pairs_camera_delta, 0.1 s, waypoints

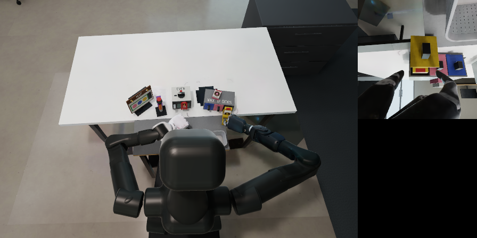R 300 10 1209, 5 -34 94, -100 -6 4, 55, tips 1 86 170, 0 156 180, -12 94 122, -29 102 125, -46 106 121. L 16 55 1176, -7 32 94, 84 -48 23, 41, tips -3 101 159, -3 165 162, 11 110 106, 31 106 108, 49 108 108. Camera 1174, -1 -46 -89

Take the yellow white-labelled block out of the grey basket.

R: position x=+0 y=+0 z=+0 rotation rx=+0.1 ry=+0.1 rz=+0.1 grip=+5 thumb thumb_x=+0 thumb_y=+1 thumb_z=+0 index index_x=+0 index_y=+0 index_z=+0 | L: position x=-52 y=+8 z=+23 rotation rx=-1.2 ry=-4.9 rz=-10.3 grip=-41
